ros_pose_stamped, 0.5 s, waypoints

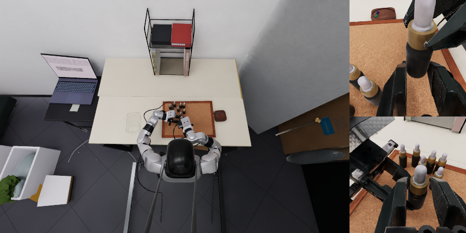R 297 -10 152, 86 35 -38, 39 -92 4, 25. L 303 -2 106, -8 -92 -38, -100 8 0, 21. Camera -28 23 1045, 36 2 -93, 1 -100 -1
right_pose: {position: {x: 0.2974, y: -0.0097, z: 0.1524}, orientation: {x: -0.812, y: -0.175, z: -0.548, w: 0.096}}
right_gripper: {position: 0.0250}
left_pose: {position: {x: 0.3026, y: -0.0019, z: 0.1061}, orientation: {x: 0.563, y: -0.609, z: 0.378, w: 0.411}}
left_gripper: {position: 0.0214}

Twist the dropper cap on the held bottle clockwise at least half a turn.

right_pose: {position: {x: 0.2804, y: -0.0179, z: 0.1550}, orientation: {x: -0.812, y: -0.174, z: -0.549, w: 0.099}}
right_gripper: {position: 0.0410}
left_pose: {position: {x: 0.3047, y: 0.0002, z: 0.1060}, orientation: {x: 0.569, y: -0.602, z: 0.380, w: 0.412}}
left_gripper: {position: 0.0000}
